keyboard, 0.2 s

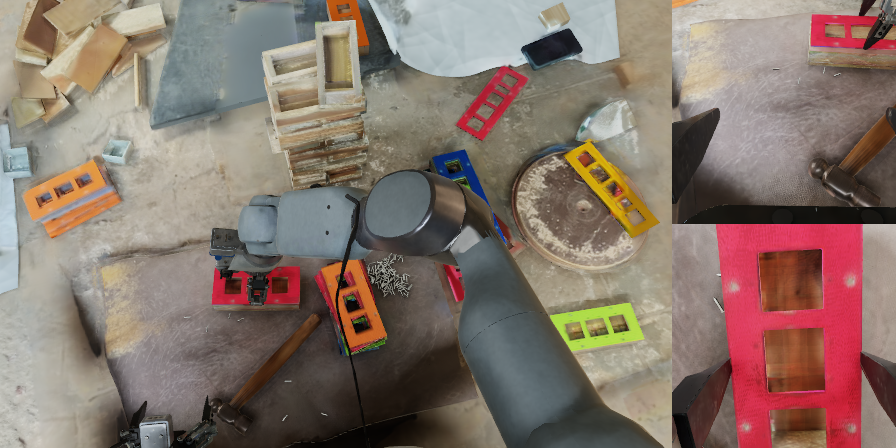R -167 1109 379, -18 98 0, -1 0 100, 81. L -267 973 130, -8 59 80, 100 1 9, 101. Camera 1161, 0 91 42, 100 0 0

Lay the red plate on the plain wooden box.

R> f4 x41
